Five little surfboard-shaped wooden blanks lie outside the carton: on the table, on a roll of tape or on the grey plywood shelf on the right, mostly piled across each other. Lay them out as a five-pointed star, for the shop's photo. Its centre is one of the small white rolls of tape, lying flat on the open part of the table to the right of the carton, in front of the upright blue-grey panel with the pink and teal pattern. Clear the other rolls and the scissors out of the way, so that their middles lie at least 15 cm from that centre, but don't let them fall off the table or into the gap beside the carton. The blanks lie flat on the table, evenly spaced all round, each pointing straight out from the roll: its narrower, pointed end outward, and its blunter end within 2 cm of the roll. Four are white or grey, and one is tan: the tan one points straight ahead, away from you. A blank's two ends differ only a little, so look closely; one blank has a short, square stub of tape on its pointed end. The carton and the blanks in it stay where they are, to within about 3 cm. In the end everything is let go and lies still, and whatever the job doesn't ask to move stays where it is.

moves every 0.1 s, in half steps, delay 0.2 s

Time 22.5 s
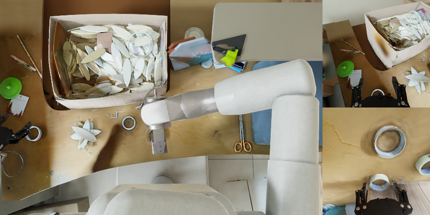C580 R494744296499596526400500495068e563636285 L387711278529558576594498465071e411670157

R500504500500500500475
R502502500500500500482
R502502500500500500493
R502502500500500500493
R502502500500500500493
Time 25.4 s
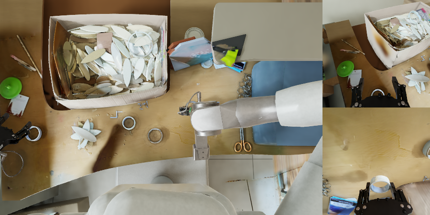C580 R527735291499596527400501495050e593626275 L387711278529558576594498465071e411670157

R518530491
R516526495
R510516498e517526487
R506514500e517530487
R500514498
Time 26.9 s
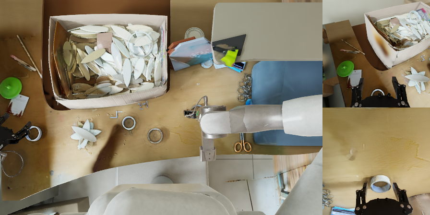C580 R531744290498596526400499495067e600637270 L387711278529558576594498465071e411670157

hold
hold
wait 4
R500488500 L512504499498504502474
R500478500 L524506499496508504474
R498470500 L530508499494510506482
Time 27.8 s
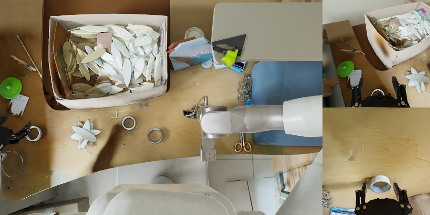C580 R531744290498597526400499495068e601637270 L388712278529558576594498465062e411670157

R498478502 L520506499496506504500
R504480502 L520506499496506502500
R510478500498500504500 L524508499496508504500
R514474499498500506500 L530510499494510504500
R516474501498500506500 L532510499494510504500
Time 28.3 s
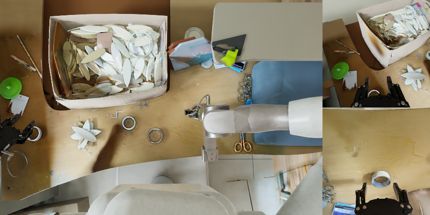C580 R532739290497597525400498495068e604634267 L394713278532562572591501459045e409669157

R516474499498500506500 L532508499494510506500
R512480499 L524506499496508504500
R516486499498500504500 L524506499496508502500
R520492497498498506500e534504460 L526510499496508504500
R526492499498500508500e538508454 L532510499496510504500
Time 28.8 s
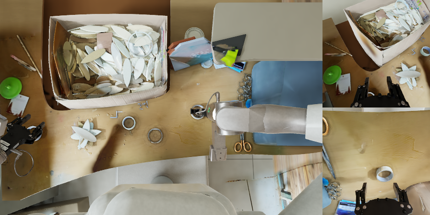C580 R536735290493597523400494494068e611632260 L400715278535566567588502452045e407667157

R522492495496500508500 L532508499496510504500
R524492497498500506500 L530508499494510504500
R524492499498500506500 L530510499494510504500
R524494497498500506500 L530510499496510504500
R524492499498500508500 L530508499496510502500
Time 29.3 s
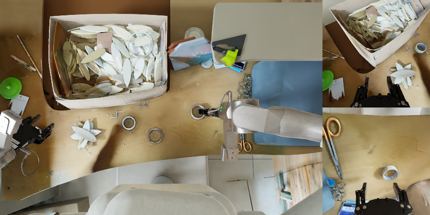C580 R542733289487597521401488494068e618632251 L408717278538570561583503445045e404666158

R526492499498500508500 L530508499496512502500
R528494501498500506500 L530508499496512504500
R528494501498500506500 L532508499496512504500
R526494501498500506500e518510457 L532508499496510502500
R526494501498502506500 L532510499496510502500
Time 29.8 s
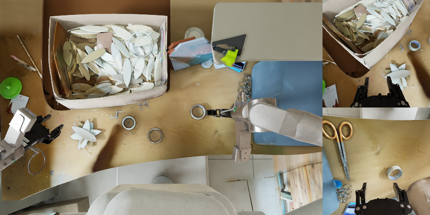C580 R548732288480596518402481493068e623632241 L415719277541573555578504437045e401664160

R524494501498502506500 L530508499496510504500
R526494501496500506500 L530506501496512502500
R526492503498500506500 L530506501496512502500
R528490507500500506500 L530508501496512502500
R526490503498500506500 L532508501498512502500
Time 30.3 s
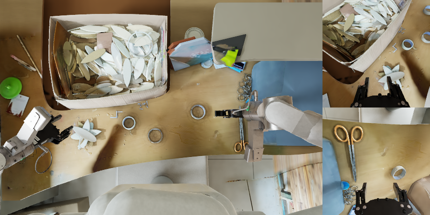C580 R554731287475596515403476493068e626633231 L422722277544576549572503430045e397664163

R526490505498502506500 L530508501498510502500
R526490505498502508500 L532508499496510502500
R526492505500500506500 L530506501496512502500
R528490505500500506500 L530506501498512502500
R526488503498500506500 L528508501498512502500
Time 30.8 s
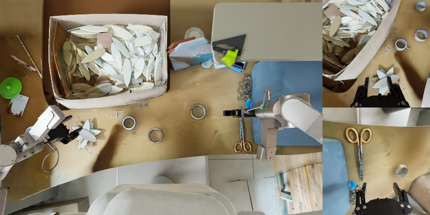C580 R561730286469594513405470493068e628634224 L429724277547578542565502424045e392663167

R528490505498502506500 L530508499498512502500
R526490505498500506500 L530508501498514504500
R528490505498500506500 L530508499498514504500
R528488505500500508500 L530508501498512502500
R520492505 L522506501498508502500
